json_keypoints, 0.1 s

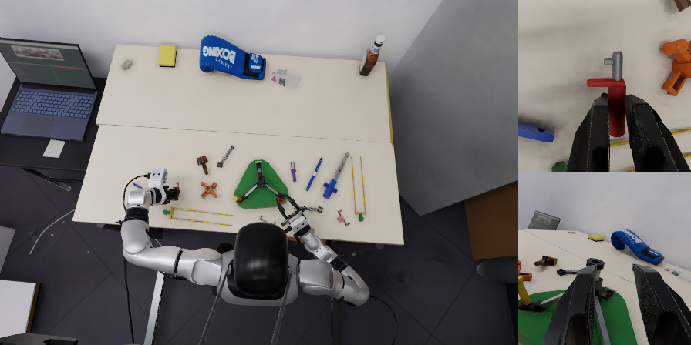R 234 -59 139, 76 62 20, 58 -79 23, 27. L 258 314 52, 40 -33 -85, -3 -94 35, 11. Camera -13 14 1079, 33 1 -94, 6 -100 1
{"right": {"points": [142.8, -133.3, 115.0, 220.7, -40.9, 133.5, 247.8, -77.9, 144.3]}, "left": {"points": [209.8, 354.3, 154.3, 257.0, 299.7, 57.2, 258.1, 329.1, 46.3]}}

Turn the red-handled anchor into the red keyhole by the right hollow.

{"right": {"points": [143.1, -131.1, 124.4, 219.1, -38.5, 149.5, 245.7, -76.2, 162.4]}, "left": {"points": [218.1, 336.4, 158.0, 269.9, 278.5, 66.0, 271.9, 296.6, 57.9]}}
